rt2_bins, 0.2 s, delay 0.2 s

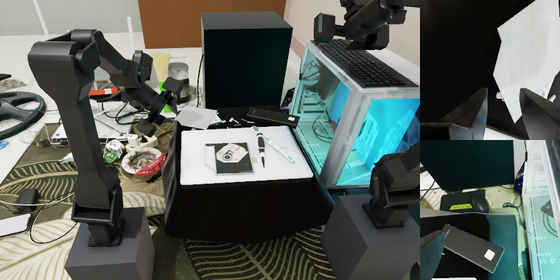R 351 -276 280, 74 11 -67, -1 -99 -16, 86. L 376 178 58, 42 -47 -77, 52 -57 63, 23. Camera -363 105 518, 80 -5 -60, -7 -100 -1

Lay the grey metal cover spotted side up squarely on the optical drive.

0 126 137 128 138 133 125 0 131 124 122 128 128 128 187
